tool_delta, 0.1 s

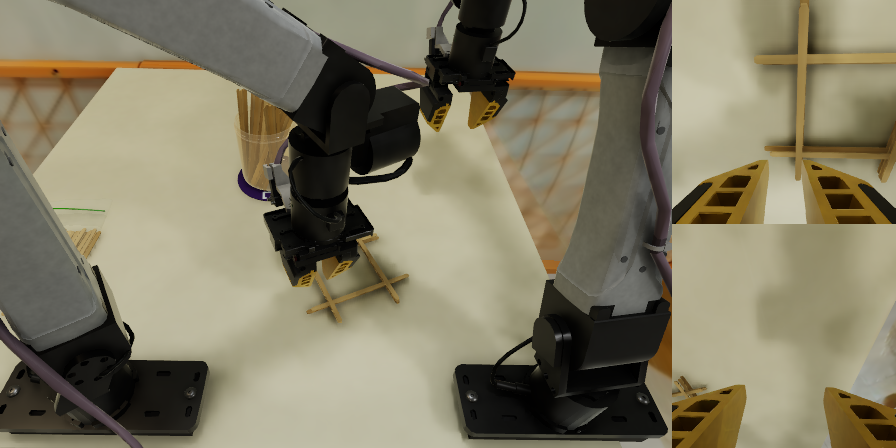R 184 333 532, 0 100 -1, 99 0 15, 49. L -13 401 301, -3 100 -2, 91 4 41, 20. Camera 454, 2 72 69, 100 -3 0

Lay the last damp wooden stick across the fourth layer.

R500500500500500500501 L533483453496501489504
